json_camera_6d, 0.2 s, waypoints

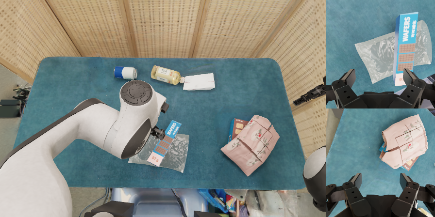R 567 -31 720, -35 48 80, -85 21 -49, 70. L -61 86 684, -1 37 93, 86 48 -18, 85. Camera 871, 0 -37 -93
{"right": {"position": [0.567, -0.031, 0.720], "rotation": [0.402, 0.850, -0.340, -0.848, 0.206, -0.489], "gripper": 0.070}, "left": {"position": [-0.061, 0.086, 0.684], "rotation": [0.507, -0.798, 0.326, 0.862, 0.475, -0.177], "gripper": 0.085}}

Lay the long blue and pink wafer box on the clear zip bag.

{"right": {"position": [0.567, -0.031, 0.720], "rotation": [0.402, 0.850, -0.340, -0.848, 0.206, -0.489], "gripper": 0.070}, "left": {"position": [-0.059, 0.084, 0.683], "rotation": [0.507, -0.798, 0.326, 0.862, 0.472, -0.186], "gripper": 0.085}}
